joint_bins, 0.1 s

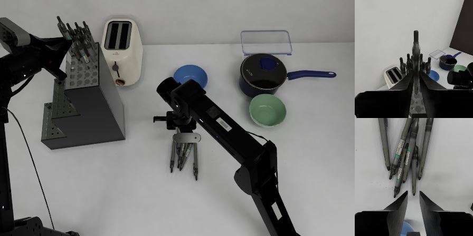R joints 39 134 130 -78 2 -142, 385 2 61, 9 8 -99, -2 100 7, 21. L joints 12 90 109 -37 49 16, 434 256 419, 75 -61 -24, -63 -78 0, 9. Camera 0 0 902, 44 1 -90, 0 -100 -1

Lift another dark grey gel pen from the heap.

128 126 116 141 129 127 63 128 125 121 132 129 127 0
